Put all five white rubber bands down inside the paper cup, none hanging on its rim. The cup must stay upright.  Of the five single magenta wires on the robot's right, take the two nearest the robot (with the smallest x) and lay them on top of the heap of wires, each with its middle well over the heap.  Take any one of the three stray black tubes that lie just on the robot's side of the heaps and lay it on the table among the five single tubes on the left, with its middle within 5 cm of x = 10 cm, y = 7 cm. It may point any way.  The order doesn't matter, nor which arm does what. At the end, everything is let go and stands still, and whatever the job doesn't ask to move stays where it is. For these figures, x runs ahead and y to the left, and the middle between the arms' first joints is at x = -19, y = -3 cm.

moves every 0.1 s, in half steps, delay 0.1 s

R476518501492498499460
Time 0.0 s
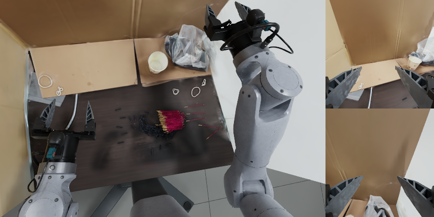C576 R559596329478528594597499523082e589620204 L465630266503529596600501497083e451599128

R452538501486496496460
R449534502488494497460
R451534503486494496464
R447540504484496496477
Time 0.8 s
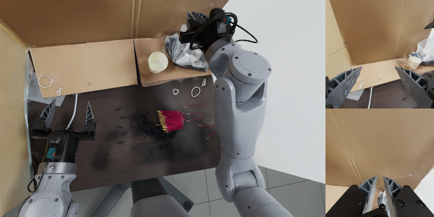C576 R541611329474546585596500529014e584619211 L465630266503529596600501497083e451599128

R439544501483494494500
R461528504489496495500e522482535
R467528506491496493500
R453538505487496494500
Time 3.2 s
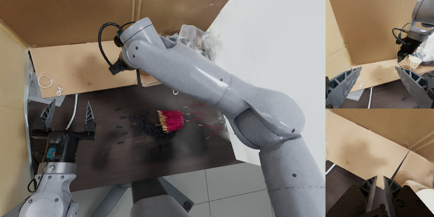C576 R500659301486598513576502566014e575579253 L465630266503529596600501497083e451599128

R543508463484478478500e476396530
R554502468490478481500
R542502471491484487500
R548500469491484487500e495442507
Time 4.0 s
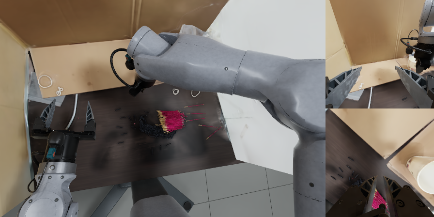C576 R518661285505600492558504582014e572553259 L465630266503529596600501497083e451599128

R554494470489484489500e492454499
R570494466485482486500e490450497
R544494485493488491500
R542496483497486492500
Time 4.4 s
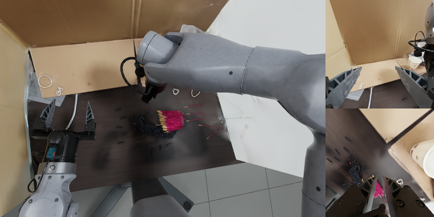C576 R528660279512598485550507586014e572546258 L465630266503529596600501497083e451599128

R552496468495480491500e498466496
R554498466493482491500e493460495
R558496472499476490500
R560496467503470490500
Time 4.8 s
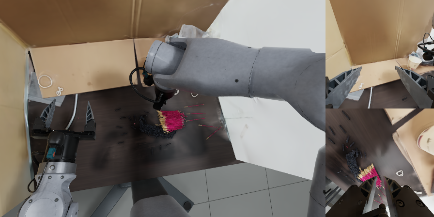C576 R538660273521597485536507593014e572540257 L465630266503529596600501497083e451599128

R546496469501478494500
R548498471503478494500e483458488
R556498468503472494500e475450487
R552496472503474490500
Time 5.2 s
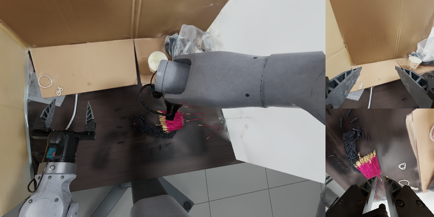C576 R550660266528596492517504599014e572533256 L465630266503529596600501497083e451599128

R548496471503476492500
R554500466503470492500
R548500469501478494500e483474490
R546500469501478494500e479474490
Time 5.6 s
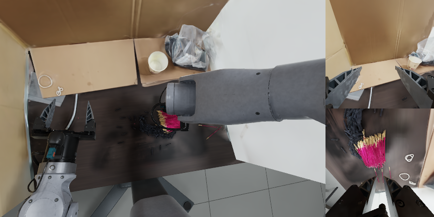C576 R558660260532595497502502600014e570528254 L465630266503529596600501497083e451599128

R558496468505468491500
R546498469503476494500
R546500467501478494500
R554500466503470492500
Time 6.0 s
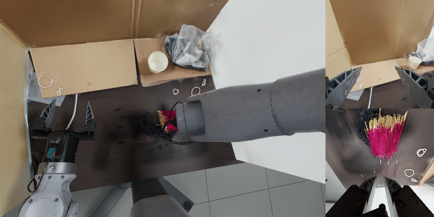C576 R567660255536593507483499598014e568526253 L465630266503529596600501497083e451599128

R546500465501478494500
R546500465501478494500
R552500468503472492500
R546500465499478492500
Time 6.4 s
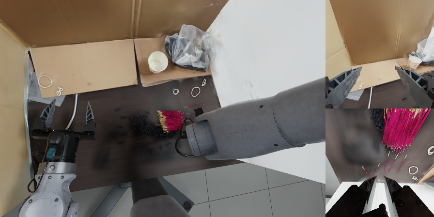C576 R577660249538591516464498593014e568526253 L465630266503529596600501497083e451599128

R540500470499480494500
R535500476502480496500
R535502472501484494500
R529502477499486494500
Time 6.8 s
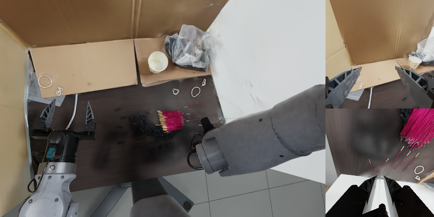C576 R585660244539589523451499587014e567528254 L465630266503529596600501497083e451599128

R522502482498488496500
R514500487
R511500489500496498500e484504500
R513500493502494498500e480506500
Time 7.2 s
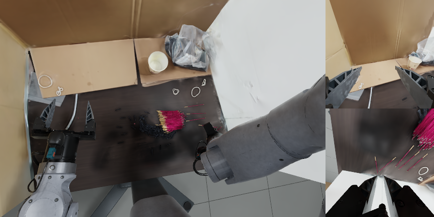C576 R588660242538589525447499585014e565530254 L465630266503529596600501497083e451599128

R515500490500492498500
R515500488498494498500
R513500489500494498500
R509500493
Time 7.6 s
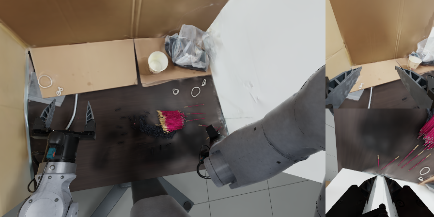C576 R590660241538588527443499582014e564531255 L465630266503529596600501497083e451599128

R507500493
R504500496
hold
Re490500499
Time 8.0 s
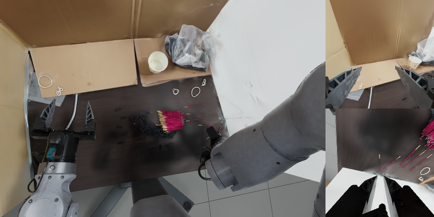C576 R590660240538588527443499582014e564532255 L465630266503529596600501497083e451599128

Re490500499
hold
hold
hold
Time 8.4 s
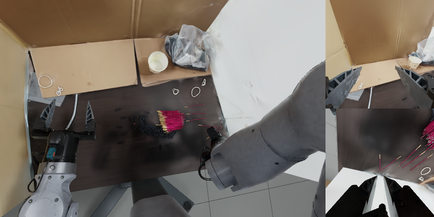C576 R591660240538588527443500582014e563534255 L465630266503529596600501497083e451599128

R504522502500498500500
R509546505
R513564506
R513570506
R512558503
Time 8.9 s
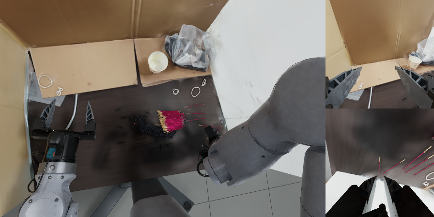C576 R593671241538588528442500581014e563542257 L465630266503529596600501497083e451599128

R508542501498498500500
R504528500
R504522502
R502512502500500500485
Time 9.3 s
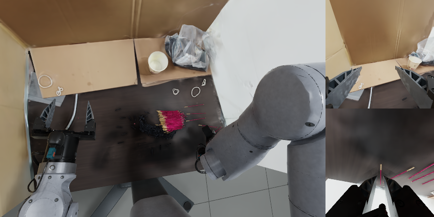C576 R594677242538588528441500581014e563549258 L465630266503529596600501497083e451599128

R500504502500502500485
hold
hold
hold
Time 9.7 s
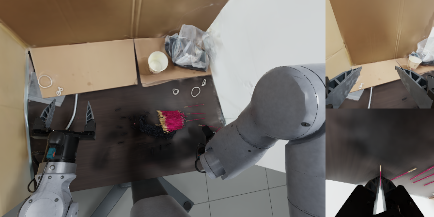C576 R594678242539588528441500581001e563548258 L465630266503529596600501497083e451599128

hold
R492478497
R487452492
R483438492
R480436496
R486462498
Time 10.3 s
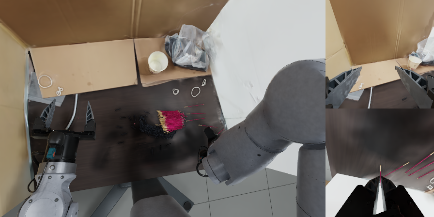C576 R592667239539588527442501581001e563542257 L465630266503529596600501497083e451599128

R494486503
hold
hold
hold
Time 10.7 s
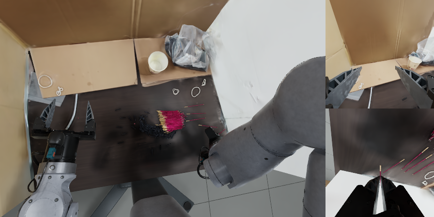C576 R592665240539588527442500581001e562537256 L465630266503529596600501497083e451599128

hold
R469500509500508500500
R442498517500516500500
R445500524502510502499
R447498526504512502500
R441496525502518500499
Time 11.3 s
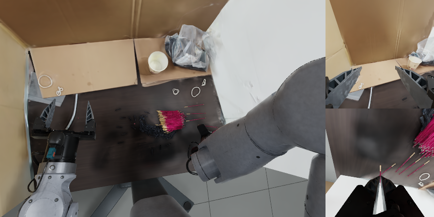C576 R582665241542588522451502587001e560535255 L465630266503529596600501497083e451599128

R424498532502518502499
R449500524502512502499e467488488
R449500524502512502499e465490488
R441496525502516498500
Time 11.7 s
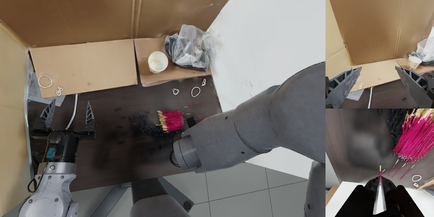C576 R571665245544588517461502592001e556533253 L465630266503529596600501497083e451599128

R424496532504520500499
R447498522502512502500
R449504522502512502500
R443508522502516500499
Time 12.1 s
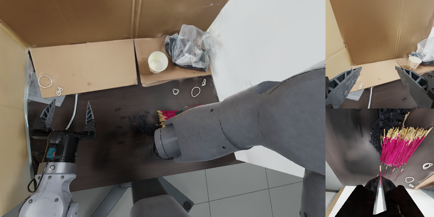C576 R560664249546588512472501596001e551533252 L465630266503529596600501497083e451599128

R435510525502516502499e467514492
R452508517500512500499e469510490
R466516516
R475524509
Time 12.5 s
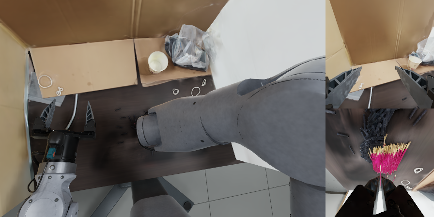C576 R550666253546588509481500598001e547536251 L465630266503529596600501497083e451599128

R481524504
R485518504
R489516505
R491514505
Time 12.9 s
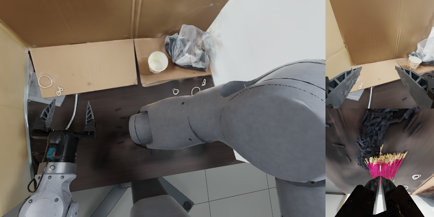C576 R546670254546588509480500598001e544540251 L465630266503529596600501497083e451599128

R496514504
R500514504
R500516502
R500512502
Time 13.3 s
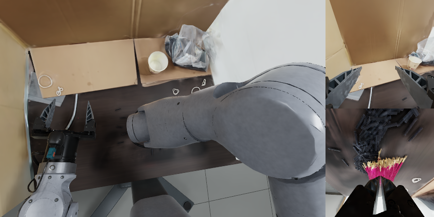C576 R546673254546588509480500598001e543542251 L465630266503529596600501497083e451599128

R500506502
hold
hold
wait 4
R500500500500500500514
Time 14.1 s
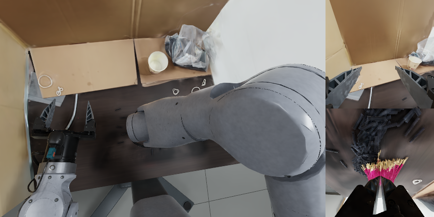C576 R546673254547588509480500598001e543543251 L465630266503529596600501497083e451599128

R500500500500500500513
R500500500500500500510
hold
hold
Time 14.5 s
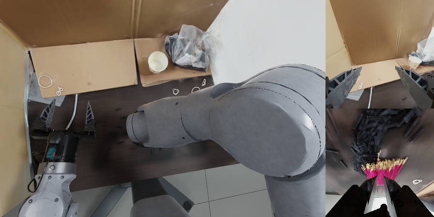C576 R546673254547588509480500598013e544542251 L465630266503529596600501497083e451599128

hold
R514472498
R530446497500502502500
R551454498501510506500
R565476497501516506500
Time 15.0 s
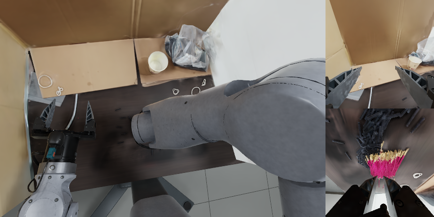C576 R551667254545589508482500598013e548537252 L465630266503529596600501497083e451599128

R578486491499518506500
R549492496500512504500
R551494496500512504500
R559496493501516506500e544482505
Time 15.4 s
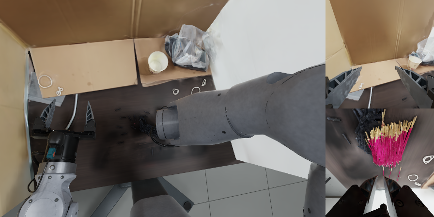C576 R562666253542591504491500600013e557532253 L465630266503529596600501497083e451599128

R580492491500520504500e556480504
R549494494500512504500
R543496495500510504500
R543496493500510504500
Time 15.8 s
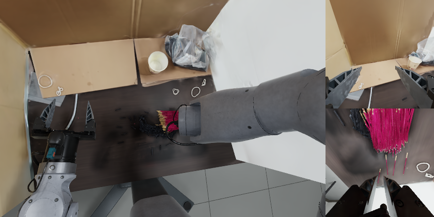C576 R573665251539592500501500600013e565529254 L465630266503529596600501497083e451599128

R549496494500512502500
R537498494500510504500
R531498493500508504500
R521496494
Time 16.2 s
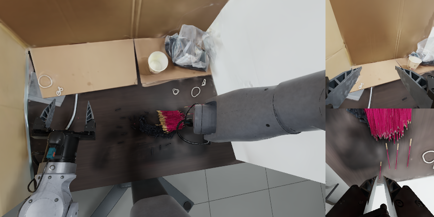C576 R581665251537593498507500600013e571528254 L465630266503529596600501497083e451599128

R515498496500504500500
R512498497500504502500
R515498496e526498499
R517498496500504502500e526498499
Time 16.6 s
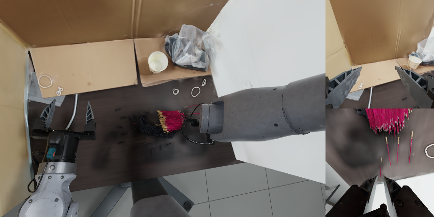C576 R584664250537593497509500600013e574527254 L465630266503529596600501497083e451599128

R515498496500506502500
R514498498
R508500497
R502500496
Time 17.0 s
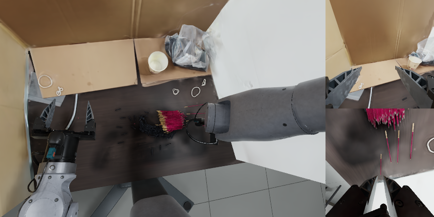C576 R587664250536593496511500599013e577527254 L465630266503529596600501497083e451599128

hold
hold
R498518500
R498538502
R498552502
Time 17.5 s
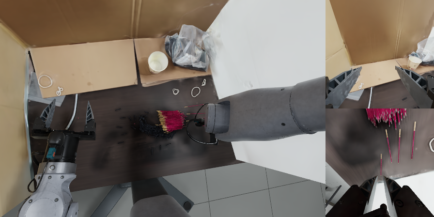C576 R587667250536593496511500599013e577530255 L465630266503529596600501497083e451599128

R496558502
R496544500
R496530498
R498520500
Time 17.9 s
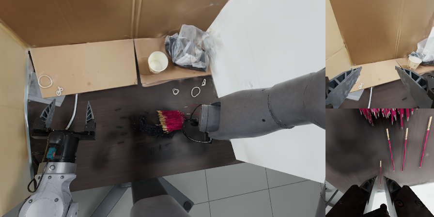C576 R587676250536593496511500599013e577538257 L465630266503529596600501497083e451599128

R498518502e510518503
R498510502500500500486e510510501
R498504502500500500486
R498502498
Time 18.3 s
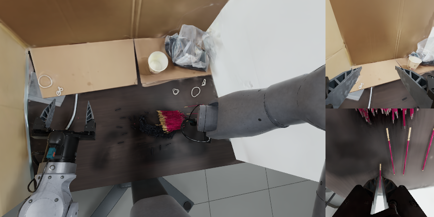C576 R587678250536593496511500599001e577540257 L465630266503529596600501497083e451599128

hold
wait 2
R492478501
R488452501
R483438504
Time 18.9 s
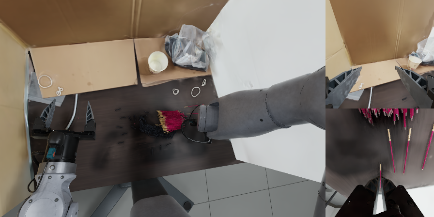C576 R586674250536593495511501599001e577537257 L465630266503529596600501497083e451599128

R483436506
R489460505
R493484505e511486495
Re510500499
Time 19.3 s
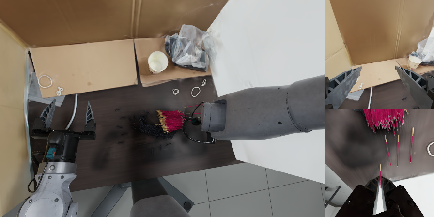C576 R585666251536593496511500599001e578529254 L465630266503529596600501497083e451599128

hold
hold
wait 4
R473500503
R447498508
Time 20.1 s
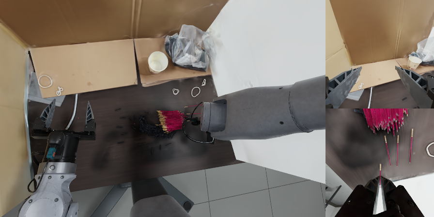C576 R583665250536593495512501599001e577529254 L465630266503529596600501497083e451599128

R428498516502496502500
R426498516
R434498513
R432498512
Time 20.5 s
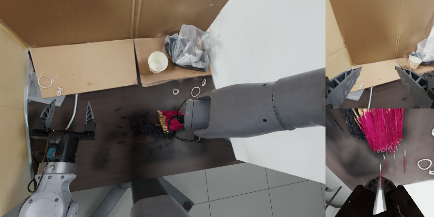C576 R569665253536593496510500599001e571530255 L465630266503529596600501497083e451599128

R428496512500498500499
R430498512
R436508513500496500499
R444516512
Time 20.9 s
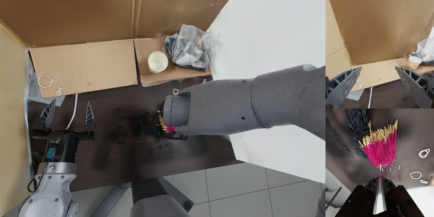C576 R555665255536593497509500600001e562533255 L465630266503529596600501497083e451599128

R451518506e448516494
R463514504e451508492
R477516507
R483520506
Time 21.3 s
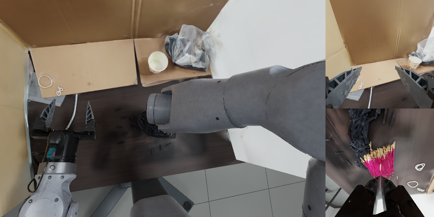C576 R548668256536593497508500600001e556535254 L465630266503529596600501497083e451599128

R488520503
R492516501
R494514501e478508496
R496508500e480502496
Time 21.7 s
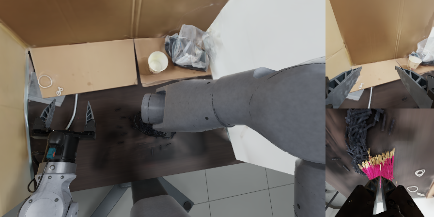C576 R546671256535593496509500600001e554538254 L465630266503529596600501497083e451599128

R498510502
R498514502
R500514502
R500508504
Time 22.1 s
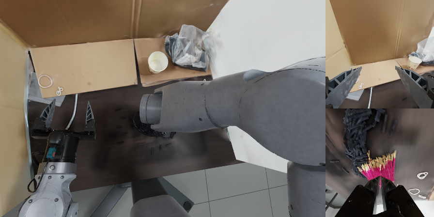C576 R546673256536593497508500600001e552540254 L465630266503529596600501497083e451599128

R500504504
hold
hold
hold
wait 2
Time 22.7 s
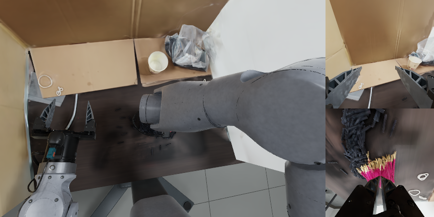C576 R546673257536593497508500600001e551540254 L465630266503529596600501497083e451599128

hold
hold
R500500500500500500516
R500500500500500500516
R500500500500500500511
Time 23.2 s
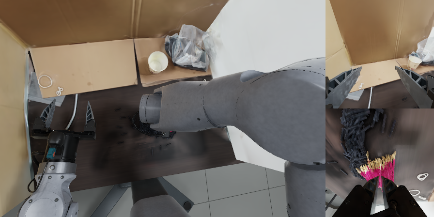C576 R546673257536593497508500600014e551541254 L465630266503529596600501497083e451599128

hold
hold
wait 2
R507476509
R514452518
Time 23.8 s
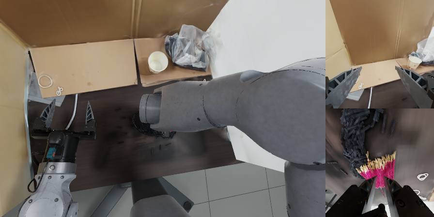C576 R546672257536593496508501600015e552539254 L465630266503529596600501497083e451599128

R524454535502484500500
R529470544502468498500
R539486547502464496500
R541494549502462496500
